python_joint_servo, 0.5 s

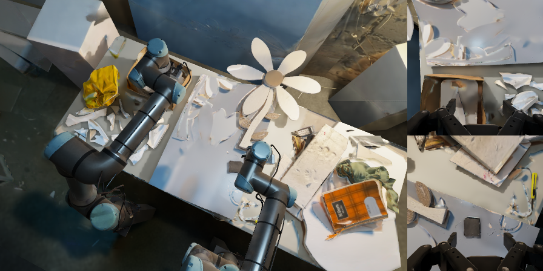R joints 87 -87 107 -108 -91 -114, 486 -190 225, -3 -1 -100, -93 -37 4, 87. L joints 81 -65 70 -94 -90 -97, 679 330 289, -1 1 -100, -100 3 1, 86. Camera 231 -69 1481, 23 10 -97, 42 -91 1
right.servo_j([1.525, -1.523, 1.872, -1.890, -1.583, -1.989])
right.gripper.move(0.087)
left.servo_j([1.412, -1.141, 1.222, -1.645, -1.565, -1.689])
left.gripper.move(0.086)

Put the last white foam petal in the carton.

right.servo_j([1.524, -1.526, 1.867, -1.883, -1.584, -1.990])
left.servo_j([1.398, -1.170, 1.248, -1.644, -1.565, -1.703])
left.gripper.move(0.087)
